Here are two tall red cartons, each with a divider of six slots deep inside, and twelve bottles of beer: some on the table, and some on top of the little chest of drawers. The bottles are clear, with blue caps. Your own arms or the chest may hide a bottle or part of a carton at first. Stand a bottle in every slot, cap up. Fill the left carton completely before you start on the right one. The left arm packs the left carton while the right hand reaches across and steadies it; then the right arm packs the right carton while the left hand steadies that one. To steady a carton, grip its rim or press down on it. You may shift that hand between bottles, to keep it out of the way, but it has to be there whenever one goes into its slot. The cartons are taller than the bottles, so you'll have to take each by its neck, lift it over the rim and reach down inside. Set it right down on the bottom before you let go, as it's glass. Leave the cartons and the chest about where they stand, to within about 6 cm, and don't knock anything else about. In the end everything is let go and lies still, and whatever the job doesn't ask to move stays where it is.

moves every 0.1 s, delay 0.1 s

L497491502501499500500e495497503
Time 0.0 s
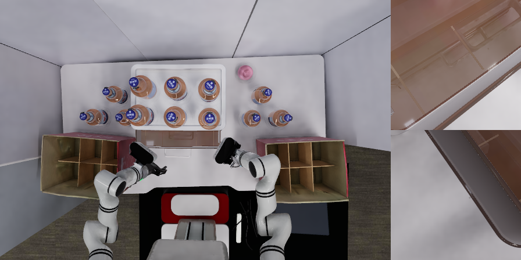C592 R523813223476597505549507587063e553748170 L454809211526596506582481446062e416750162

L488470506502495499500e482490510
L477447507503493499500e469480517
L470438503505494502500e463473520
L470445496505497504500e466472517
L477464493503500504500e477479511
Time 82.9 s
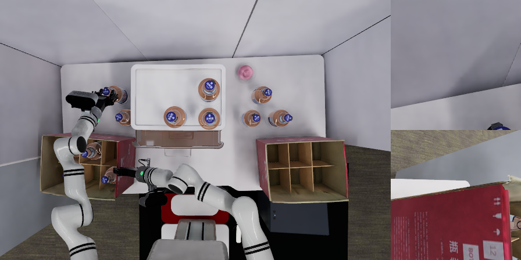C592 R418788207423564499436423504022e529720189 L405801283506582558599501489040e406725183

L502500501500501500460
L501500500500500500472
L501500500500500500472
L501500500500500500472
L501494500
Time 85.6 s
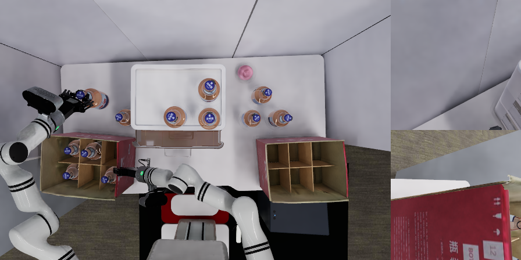C592 R418788207423564499436423504022e529720189 L400747273525583550590501455027e392696182

L505457482502509498490e493477492
L502483492500503499490e499490497
L501498497
L502501499
hold
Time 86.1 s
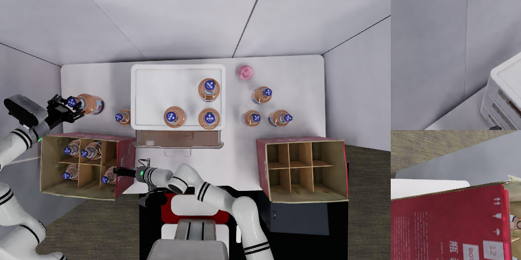C592 R418788207423564499436423504022e529720189 L401736268529582550586501448027e389687180

hold
hold
L502499494500503499490e498500498
L505494479499510499490e492497493
L508487460499518499490e485493486
L511480443499525499490e480491479
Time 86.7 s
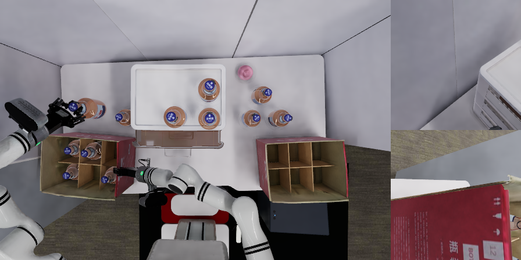C592 R418788207423564499436423504022e529720189 L403734260536582545577500437027e386686176

L513478430499530499490e479489476
L512477424500532499490e480487474
L511478425500531499490e483488475
L507483436500525500490e488489480
L504489459499516499490e493493487
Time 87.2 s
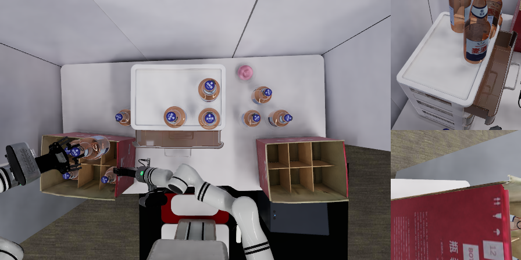C592 R418788207423564499436423504022e529720189 L409723225554582520534501406027e378681166

L501495484500506499490e498497495
L501498497
hold
hold
hold
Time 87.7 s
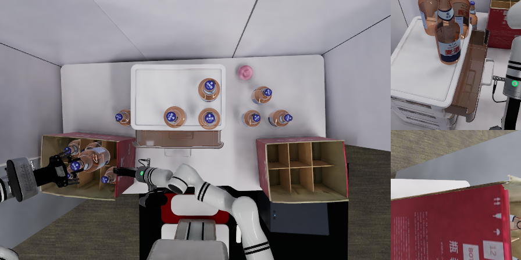C592 R418788207423564499436423504022e529720189 L409722221555582517529501404027e376680163

hold
L502501498498500500490
L502502497
L502509498
L501514499
L501516500
L501515500
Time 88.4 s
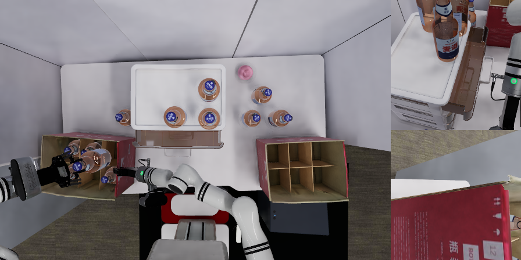C592 R418788207423564499436423504022e529720189 L410727220554582516529499404027e375682162

L501515500
L501516500e497503496
L502516500e497503496
L501515500
L500511500
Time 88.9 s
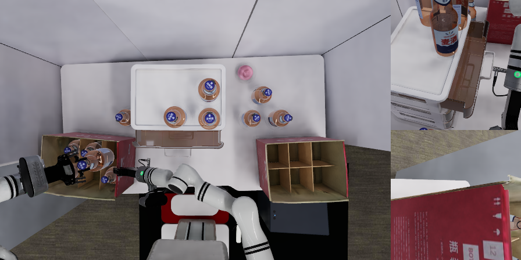C592 R418788207423564499436423504022e529720189 L410734221554582516529499404027e373685160

L501511500
L501513500
L501516500
L501516500
L501516500
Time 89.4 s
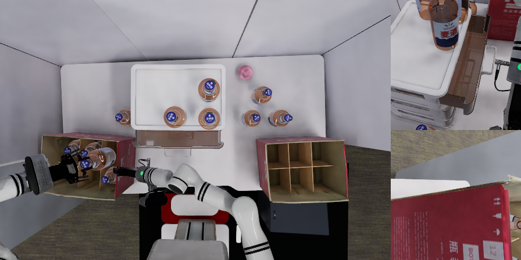C592 R418788207423564499436423504022e529720189 L410740220555582516529499404027e372688158

L500516500
L500516500
L501516500
L501512500
L501512499
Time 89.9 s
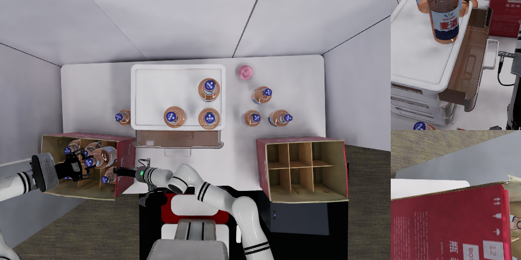C592 R418788207423564499436423504022e529720189 L410747220555582516529499404027e371692157

L500514500
L500517499
L500517499
L501517499
L501517499
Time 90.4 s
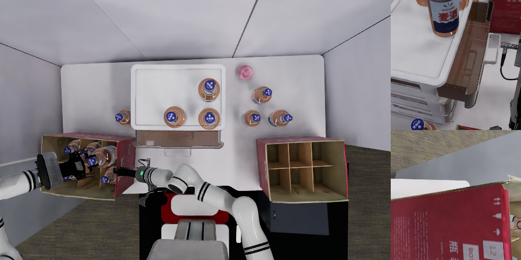C592 R418788207423564499436423504022e529720189 L410754221555582516529499404027e370696156

L501517499
L501517499
L501513499
L501513499
L501515499
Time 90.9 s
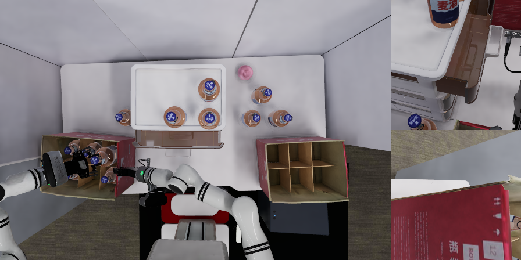C592 R418788207423564499436423504022e529720189 L410760221555582516529499404027e370699156

L500517499
L501517498
L501516499
L501517499
L501517499
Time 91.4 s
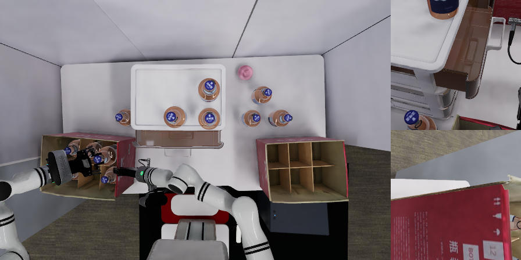C592 R418788207423564499436423504022e529720189 L410768221555582516529499404027e370703155

L501517498
L501512498
L501513498
L501514499
L501517499
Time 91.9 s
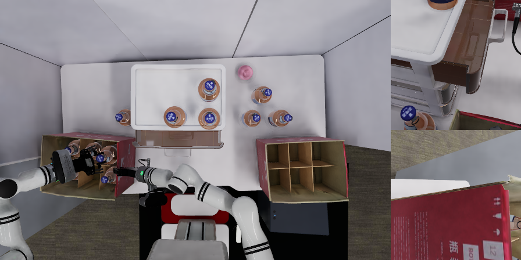C592 R418788207423564499436423504022e529720189 L410774221555582516529500404027e370707155

L501517498
L502517498
L501517498
L501517498
L502516499
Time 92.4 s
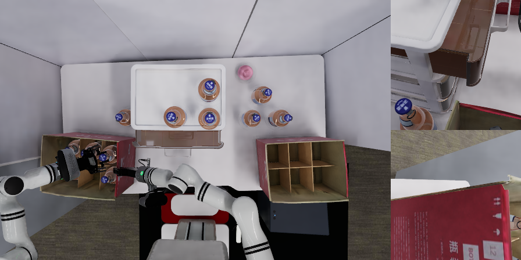C592 R418788207423564499436423504022e529720189 L410782221555582516529500404027e371710155

L502512498
L502512498
L502515498
L501518498
L502517497
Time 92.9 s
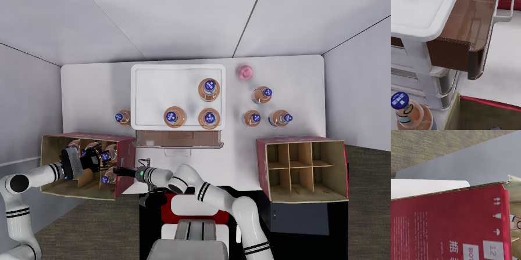C592 R418788207423564499436423504022e529720189 L409789221555582516529500404027e372714156

L502516498
L503516498
L502517498
L503515498
L503513498
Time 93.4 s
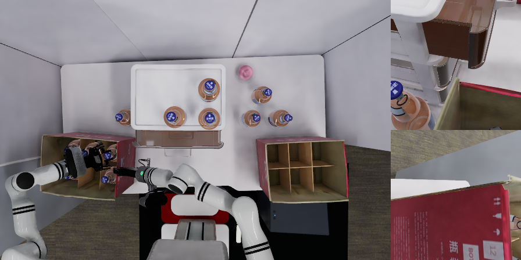C592 R418788207423564499436423504022e529720189 L409796221554582516530499405027e374718157

L503511499
L503509499
L504507499
L504504498499501500518
L503503498499501500518
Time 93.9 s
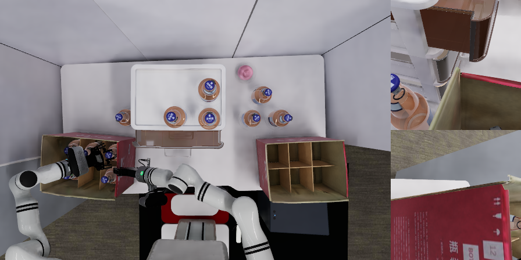C592 R418788207423564499436423504022e529720189 L409799221555582517530499405028e375719157

L503503497499501500516
L501505495
L501505495
L500505495
L499504496
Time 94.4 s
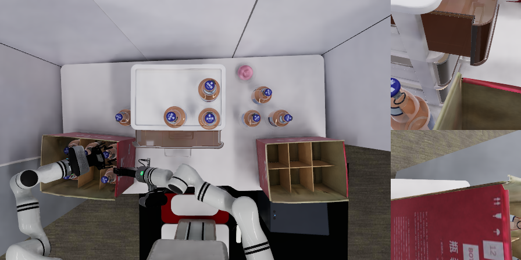C592 R418788207423564499436423504022e529720189 L410799221555582516530499404044e375719158

L499497497
L500490498
L499485499
L498484500
L498484500
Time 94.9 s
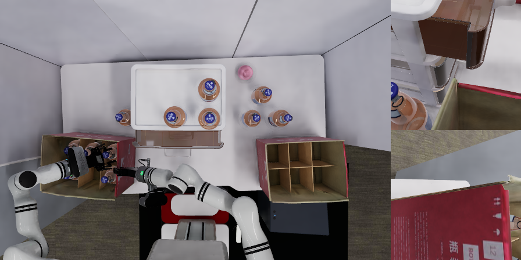C592 R418788207423564499436423504022e529720189 L410795221555582515529499404044e374717157

L498485500
L498485500
L498484500
L498488500
L498489500
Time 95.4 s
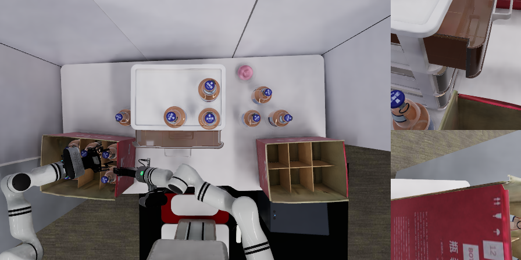C592 R418788207423564499436423504022e529720189 L410788221555582516529499404044e372714156

L499487500
L499484500
L499483500
L499483501
L499484501
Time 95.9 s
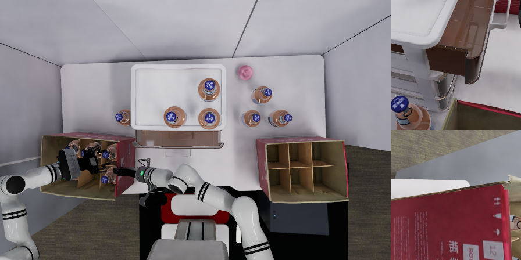C592 R418788207423564499436423504022e529720189 L410781220555582515529498404044e371710156

L500484501
L499484500
L499487501
L499488501
L500486501
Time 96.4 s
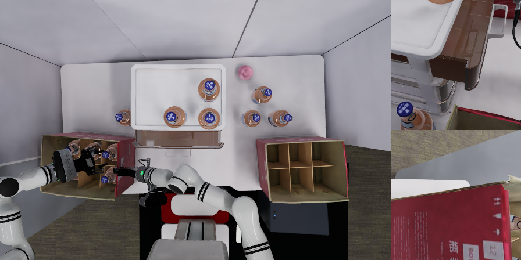C592 R418788207423564499436423504022e529720189 L409775220555582515529498404044e370707155

L500483501
L500488500
L499495500
L499499500
hold
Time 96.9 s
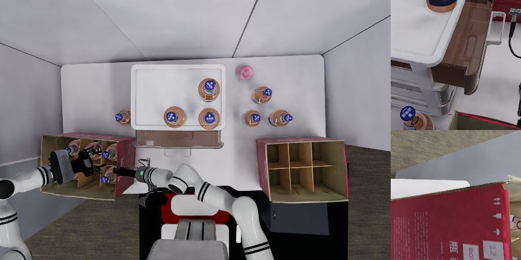C592 R418788207423564499436423504022e529720189 L409771220555582515529498404044e371705157

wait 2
L499501508500498501500e502502505
L498508526499491502500e507507513
L498516546499483504500e514513522
L500520557499479505500e519516528
L503519558500479504500e523516529
L506515549500482503500e522513525
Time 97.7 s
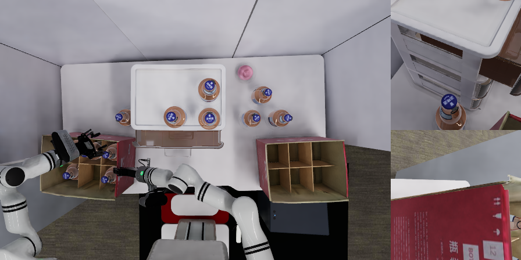C592 R418788207423564499436423504022e529720189 L407777242543586528557499418044e376709165

L505510531500489502500e516508517
L504504513500496501500e507504507
L501501503
hold
hold
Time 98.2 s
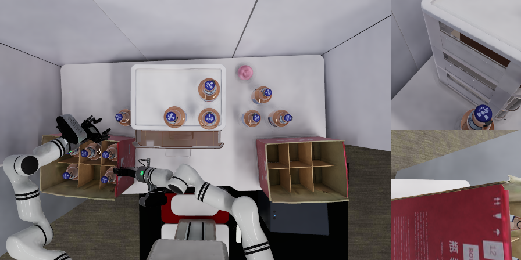C592 R418788207423564499436423504022e529720189 L408780250538587532565500424044e382712171

hold
L503506502500500500509
L506511504500500500509
L507514504500500500506
L506513504
L506513505
L507513505
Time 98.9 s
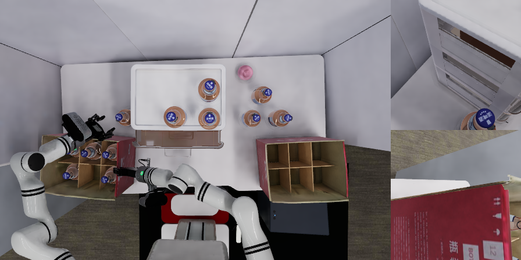C592 R418788207423564499436423504022e529720189 L411785252538587532565500424053e384714173

L507514505
L506514505
L505510504
L505509504
L505511504
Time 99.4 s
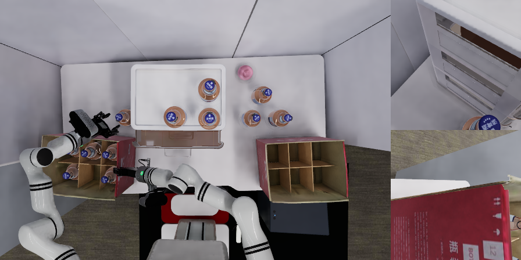C592 R418788207423564499436423504022e529720189 L414791254538586532565500424053e388717175

L506512504
L506511504
L505510504
L504510503
L504509503
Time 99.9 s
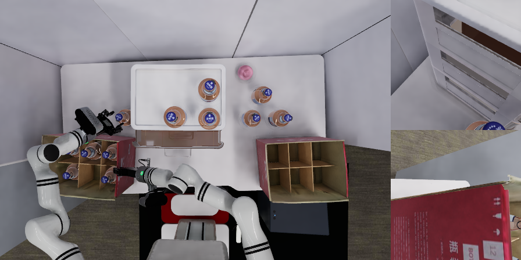C592 R418788207423564499436423504022e529720189 L416796256538586532565500424053e391718177

L504507503
L504506502
L503506502
L502506502
L502505502
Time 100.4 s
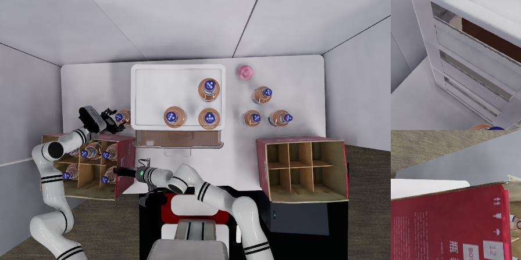C592 R418788207423564499436423504022e529720189 L418799257538587532565500424053e394719179

L503505502500500500486
L502504501500500500486
L502503501500500500491
L502503501
L502502501500501500460
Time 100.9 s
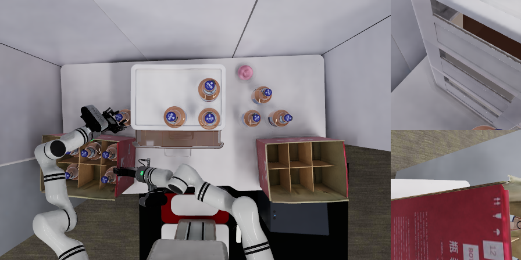C592 R418788207423564499436423504022e529720189 L419801258538587532565500424040e395720180

L501501501500501501460
L501500500500500500472
L501500500501500500472
L500500500500500500473
L500494500
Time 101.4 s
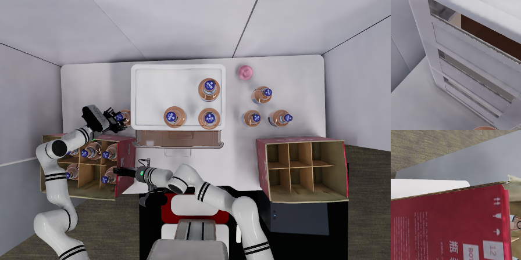C592 R418788207423564499436423504022e529720189 L419801258538587532564500423028e396720180

L500488500
L500488501
L499492505
L500496504
L501496504
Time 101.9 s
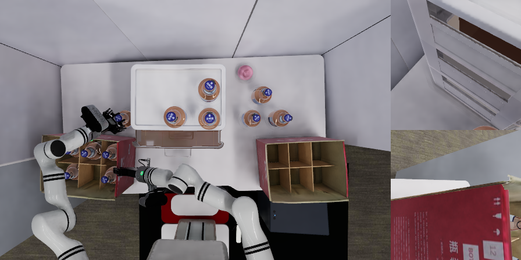C592 R418788207423564499436423504022e529720189 L418800257537588530564499423028e395719180

L503495504
L503495504
L501496504
L499498502
L500498502
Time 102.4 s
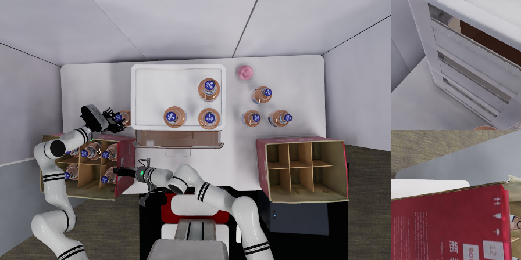C592 R418788207423564499436423504022e529720189 L418799258538587531564500423028e395719180

L502498501
hold
hold
L498501500
hold
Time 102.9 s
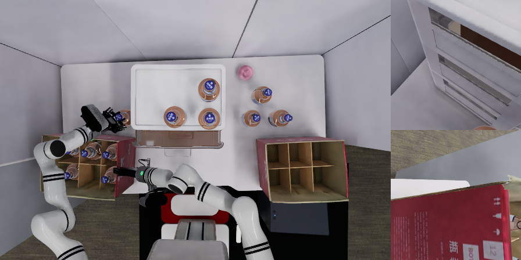C592 R418788207423564499436423504022e529720189 L418799258538587532564500423028e395719180

hold
L502499501
hold
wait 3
L500490501500499499490e496498498
L498463504500497497490e490487499
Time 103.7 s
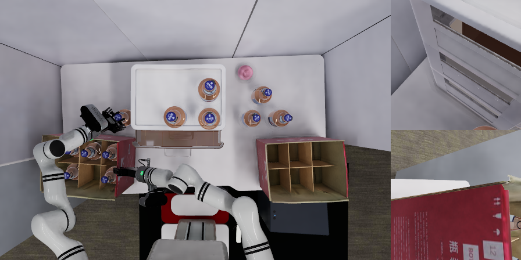C592 R418788207423564499436423504022e529720189 L419797258538587532565499424028e393715180

L492428506500495496490e483471499
L485401504501494497490e480458498
L483386495501494499490e480451494
L480388483501493502490e482450491
L476403474501492505490e484454487
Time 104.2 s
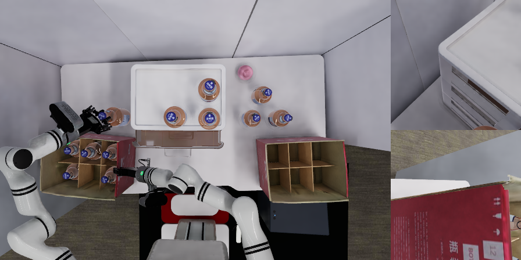C592 R418788207423564499436423504022e529720189 L414750256539585536573495432028e387700178

L478426473501493506490e489463487
L483455481500495505490e494476492
L491482493500498503490e499489497
L496497499
L497501501
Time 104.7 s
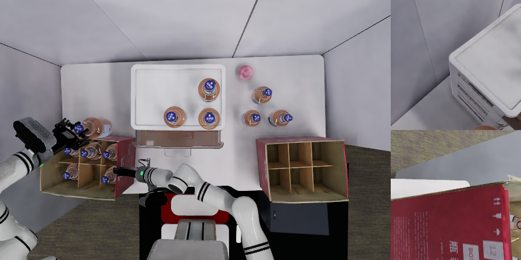C592 R418788207423564499436423504022e529720189 L409729248532587538577500436028e383688174

L496501501
L496501501
L497501501
L497501501
L498500501
